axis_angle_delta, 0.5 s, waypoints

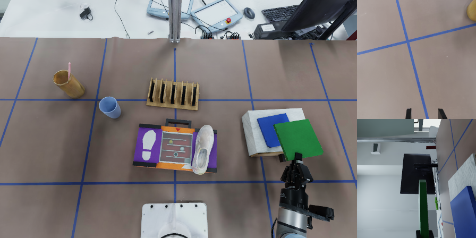R 275 -424 209, 95 -32 0, -1 0 -100, 13. L 437 797 240, 8 -4 -100, -26 -97 2, 42. Camera 191 -3 820, 35 -2 -94, -2 -100 2

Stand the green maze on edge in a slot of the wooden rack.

right position: -0.1 0.0 0.9; gripper: 0.0
left gripper: 4.1
